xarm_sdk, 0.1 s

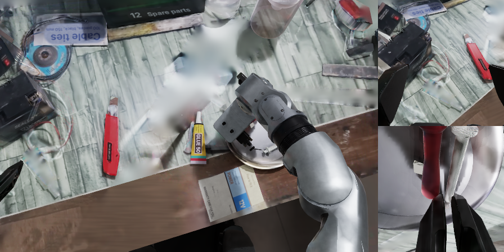R 365 -140 16, 17 -19 -97, 72 69 -1, 6. L 219 290 190, 75 -28 -59, -32 -95 5, 82. Camera 159 1 713, 22 -1 -98, 3 -100 1
right.set_servo_cartesian([364.7, -139.9, 16.2, -179.4, 14.6, 133.8])
right.set_gripper_position(60)
left.set_servo_cartesian([218.8, 290.2, 189.8, 175.4, -53.4, -14.7])
left.set_gripper_position(849)

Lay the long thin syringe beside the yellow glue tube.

right.set_servo_cartesian([366.5, -141.5, 31.5, -179.5, 14.8, 133.3])
right.set_gripper_position(0)
left.set_servo_cartesian([218.7, 290.4, 189.9, 175.5, -53.4, -14.7])
left.set_gripper_position(850)
